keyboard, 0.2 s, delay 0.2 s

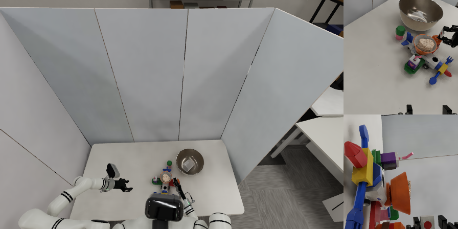R 39 1181 421, -43 -3 90, 5 -100 0, 36. L -265 1100 365, 52 82 24, 57 -13 -81, 53. Camera 1295, 1 75 66, 100 -1 0

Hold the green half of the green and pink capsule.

R> d9 f1 s18 L> d37 f8 w30 i1 q2
